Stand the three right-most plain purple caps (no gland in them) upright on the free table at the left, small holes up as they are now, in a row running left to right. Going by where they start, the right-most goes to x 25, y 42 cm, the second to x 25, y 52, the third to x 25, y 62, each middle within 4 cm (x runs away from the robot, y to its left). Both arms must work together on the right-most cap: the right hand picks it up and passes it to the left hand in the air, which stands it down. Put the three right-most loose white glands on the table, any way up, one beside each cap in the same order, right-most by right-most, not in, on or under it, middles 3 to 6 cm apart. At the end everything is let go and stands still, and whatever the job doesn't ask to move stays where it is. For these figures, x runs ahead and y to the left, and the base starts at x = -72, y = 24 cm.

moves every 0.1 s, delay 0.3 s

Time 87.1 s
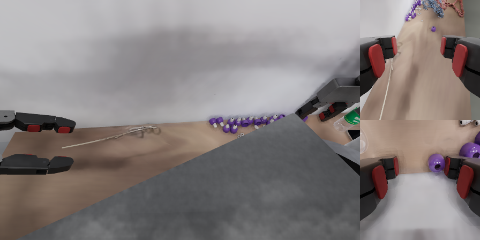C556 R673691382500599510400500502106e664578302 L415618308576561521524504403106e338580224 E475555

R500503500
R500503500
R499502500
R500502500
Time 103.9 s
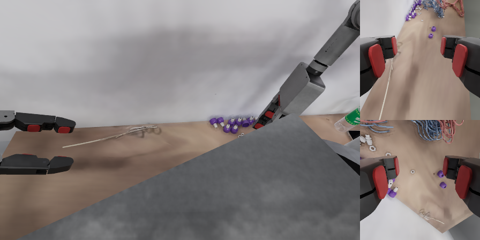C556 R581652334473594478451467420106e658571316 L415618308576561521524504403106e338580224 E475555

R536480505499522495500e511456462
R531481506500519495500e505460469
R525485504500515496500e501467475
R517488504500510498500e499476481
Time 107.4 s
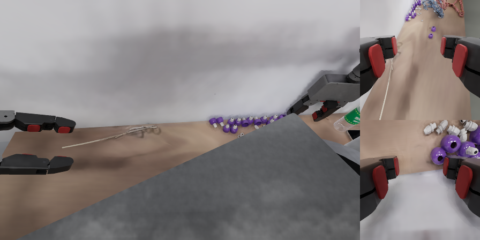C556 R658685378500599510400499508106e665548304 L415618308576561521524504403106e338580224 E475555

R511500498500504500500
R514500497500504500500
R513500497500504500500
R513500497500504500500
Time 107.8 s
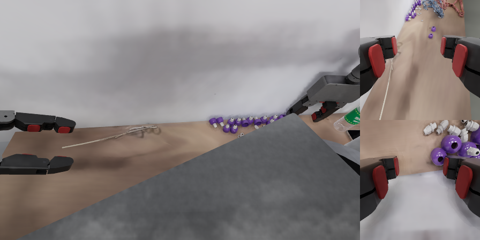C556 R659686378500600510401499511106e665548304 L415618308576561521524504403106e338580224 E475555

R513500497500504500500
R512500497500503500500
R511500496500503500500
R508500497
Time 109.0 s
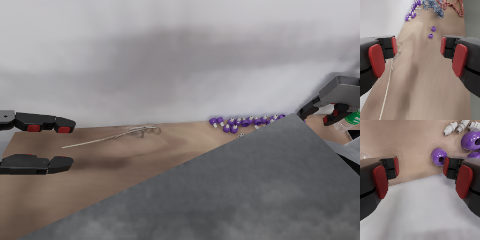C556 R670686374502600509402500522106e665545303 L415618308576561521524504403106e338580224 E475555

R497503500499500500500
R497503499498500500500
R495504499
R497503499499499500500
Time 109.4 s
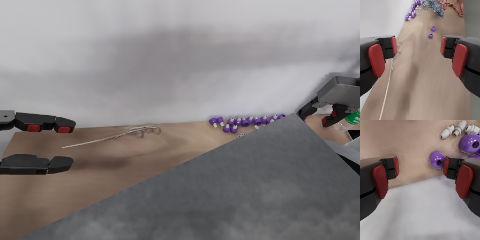C556 R669687374502600507403500522106e665547304 L415618308576561521524504403106e338580224 E475555

R498502499
R498503499498500501500
R499503499
R498504499
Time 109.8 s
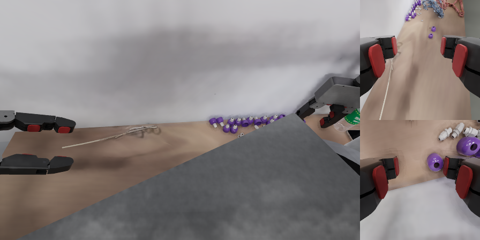C556 R667689373501600505402500522106e665550305 L415618308576561521524504403106e338580224 E475555

R499504499499500500500
R499504499498500500500
R498504499
R499504500
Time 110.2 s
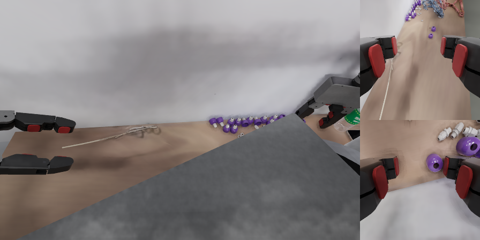C556 R666690373500600504403499522106e665552306 L415618308576561521524504403106e338580224 E475555

R500502501
hold
hold
hold
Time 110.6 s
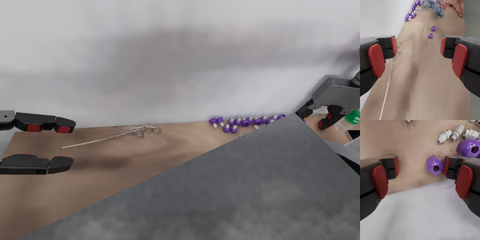C556 R666691372500600502403500522106e664554307 L415618308576561521524504403106e338580224 E475555

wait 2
R500501500500500500495
R500502501500500500495
R500502501500500500489
R500502500500500500489
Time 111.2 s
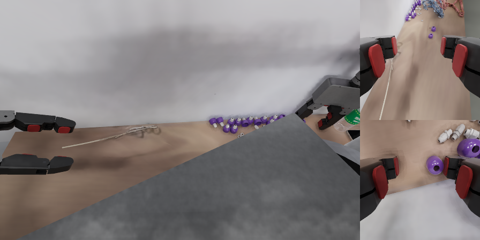C556 R666691373500600502403500523090e664555307 L415618308576561521524504403106e338580224 E475555

R500502500500500500489
R500502500500500500489
R499502500500500500489
R500503500500500500489
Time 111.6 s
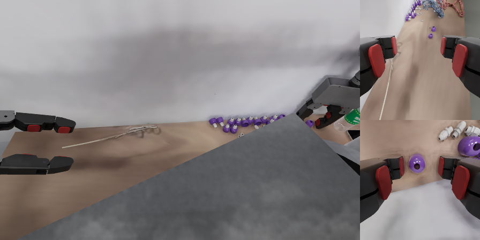C556 R667692373500600502403500523066e664555307 L415618308576561521524504403106e338580224 E475555

R500502500500500500489
R500502500500500500489
R500502500500500500491
R499502500500500500495
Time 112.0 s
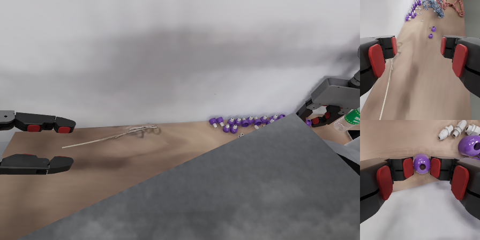C556 R667692374501600502403500522031e664555308 L415618308576561521524504403106e338580224 E475555

R499501500500500500496
R500501500
R500497499
R500492499500500500505
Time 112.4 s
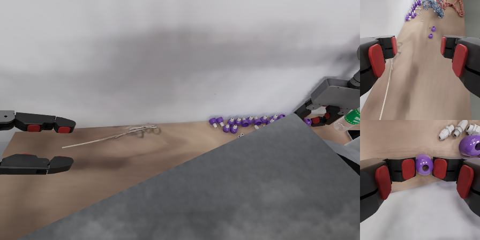C556 R666693374500600503403500522009e664556308 L415618308576561521524504403106e338580224 E475555

R500488500
R500487500
R500487501
R500487500
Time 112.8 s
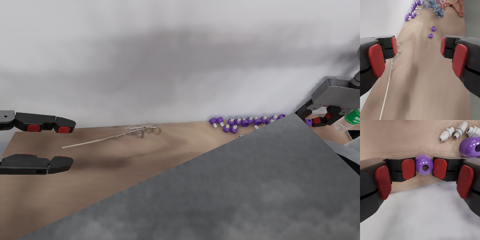C556 R667691372501600502403500522009e664555307 L415618308576561521524504403106e338580224 E475555

R500489499
R501492498
R500493497
R500493497
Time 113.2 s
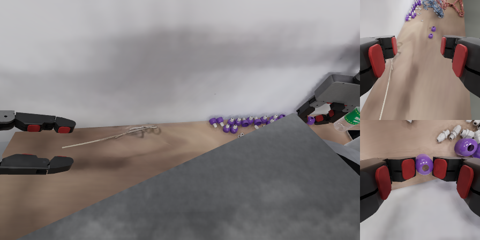C556 R667686373501600502403500522009e665553306 L415618308576561521524504403106e338580224 E475555

R500496498
hold
hold
hold
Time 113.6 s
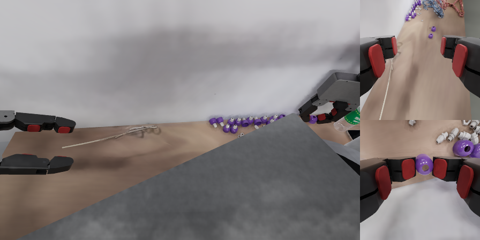C556 R667683372501600502403500522009e665551305 L415618308576561521524504403106e338580224 E475555

hold
R494497501500499501500e500499499
R479488504502498503500e501494495
R460477504503496506500e502488490
R444467502504494508500e502484485
R435460496505492509500e503482480
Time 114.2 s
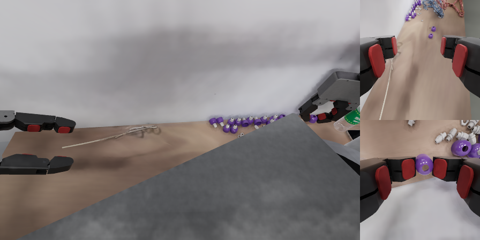C556 R663681373499600503402498521009e665549303 L415618308576561521524504403106e338580224 E475555

R430457487504491509500e502482475
R432457477503491508500e502483473
R437462467502491507500e501485470
R446468463502491506500e501488470
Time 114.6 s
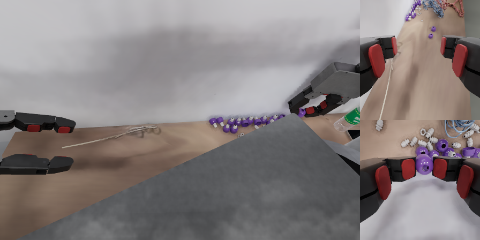C556 R637666371485599508402485510009e666543296 L415618308576561521524504403106e338580224 E475555

R457476464501492504500e500492473
R469484469501495503500e500495479
R482491480500497502500e500497486
R494496493e500499495
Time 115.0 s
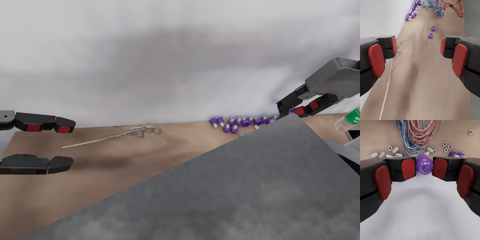C556 R613652356476597508403476497009e666538286 L415618308576561521524504403106e338580224 E475555

hold
hold
hold
hold
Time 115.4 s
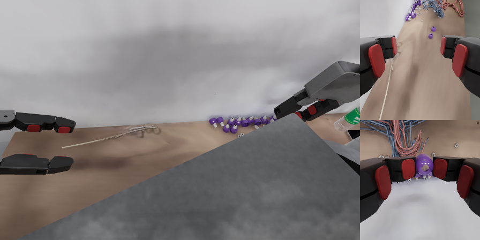C556 R609650351474596507404474494008e666537282 L415618308576561521524504403106e338580224 E475555

R497501499e500501501
R488503497499499501500e501506507
R476505493497497503500e503514516
R465506488495495504500e503521525
R456506485494493505500e502527532
R449505481493492506500e499532538
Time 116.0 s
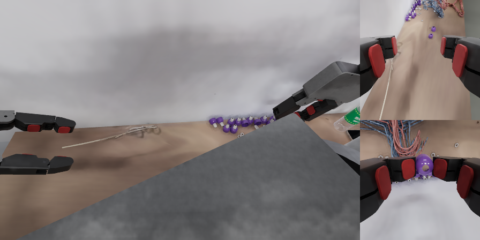C556 R605651350473596505404473493008e667540286 L415618308576561521524504403106e338580224 E475555

R445503477492491506500e495537543
R443501474492490505500e490540548
R443498472492489504500e483542549
R444495470493489504500e477543550
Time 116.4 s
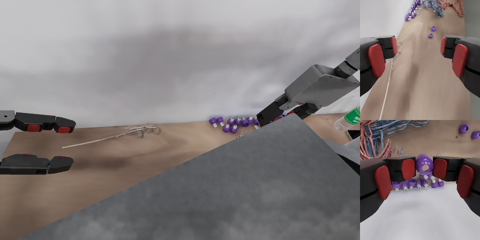C556 R584653342465593491408464487008e666553300 L415618308576561521524504403106e338580224 E475555

R446495467494489504500e471544546
R450493468495488504500e465541544
R455490470495488503500e459538542
R459489471496489502500e455534538
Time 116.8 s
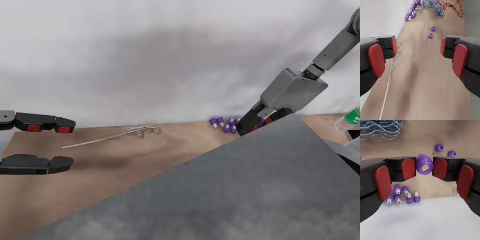C556 R564652331462590478412458478008e659567317 L415618308576561521524504403106e338580224 E475555

R463489473498490502500e454531532
R467489475499491502500e455527526
R472490478499493502500e457522521
R477491482500494501500e461517516
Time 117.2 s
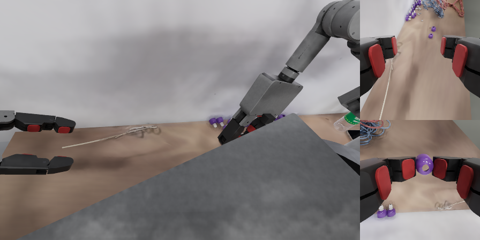C556 R544648317464587465419453466008e640584335 L415618308576561521524504403106e338580224 E475555

R482492485500495501500e467512513
R487494489500496501500e476509508
R493497494e486505504
R497499498e494502502
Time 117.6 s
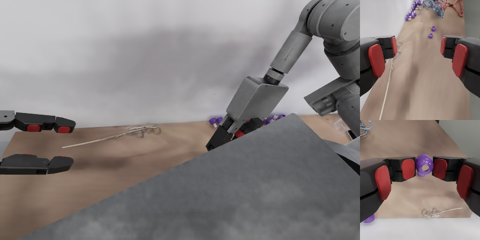C556 R534644309466586461423451459008e625591342 L415618308576561521524504403106e338580224 E475555

hold
hold
hold
hold
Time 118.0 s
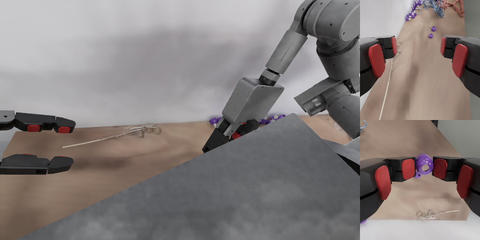C556 R532643308466586461424451458008e620593344 L415618308576561521524504403106e338580224 E475555

R497501500e497501501
R488506502499500499500e486504503
R476513504497501497500e472508506
R466522503497502495500e458511506
R458530501498502493500e447513504
R453538499499501491500e436513501
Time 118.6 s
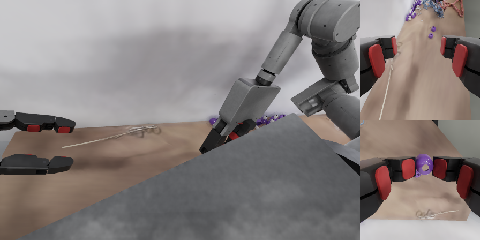C556 R528646309467586460423451459008e612595345 L415618309576561521524504403106e338580224 E475555

R452544496502500489500e429511495
R452548494506499488500e425508489
R454548493509498488500e424505481
R457545494513497489500e426502474
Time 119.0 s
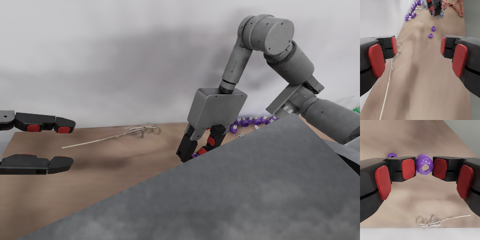C556 R509661309478589460416462461008e589599344 L415618308576561521524504403106e338580224 E475555

R460538496516497490500e431498469
R462528499517497493500e439495467
R465519502517496495500e449493467
R470511504515497497500e460492470
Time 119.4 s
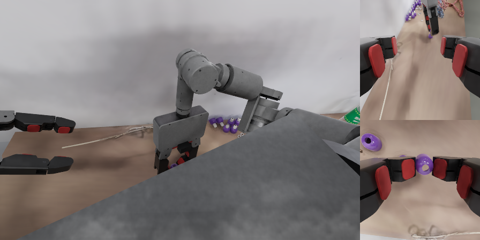C556 R491680307494597476413483454008e561601336 L415618308576561521524504403106e338580224 E475555

R477504504512498499500e472494476
R486501503507498500500e484496485
R494500501503499500500e493498494
hold
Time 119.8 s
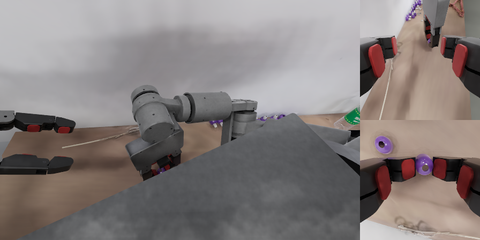C556 R478685308499600497414497448008e543598325 L415618308576561521524504403106e338580224 E475555

hold
hold
hold
R501505500
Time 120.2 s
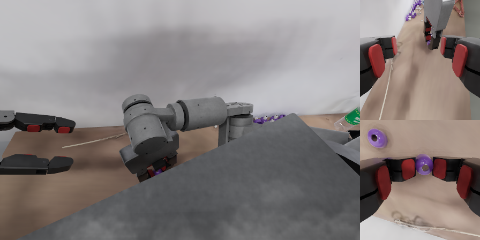C556 R477685308499600499415499448008e541598322 L415618308576561521524504403106e338580224 E475555

R501511500
R500513500
R500512500e503498505
R500510500e502496507
R500508500
R499505500
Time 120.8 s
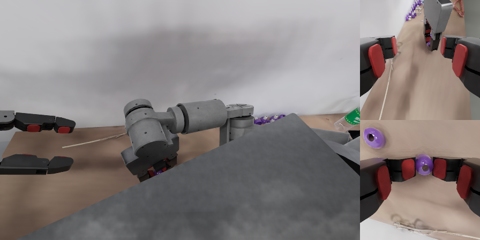C556 R477690308499600500415499448008e541599322 L415618308576561521524504403106e338580224 E475555

R500504499
R500502500500500500540
R500499500500500500540e499494505
R500498500500500500540e499493506
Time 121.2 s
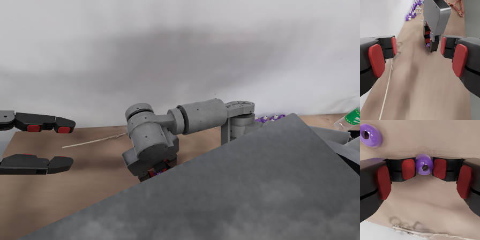C556 R477692308499600500415499448008e542598323 L415618308576561521524504403106e338580224 E475555

R500498500500500500540
R500498499500500500540
R500498500500500500529
R500496500500500500515
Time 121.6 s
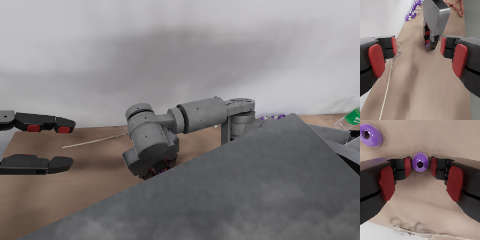C556 R477692308499600500414499449077e542597324 L415618308576561521524504403106e338580224 E475555

R500494500500500500505
R500492500
R500489500
R500487500
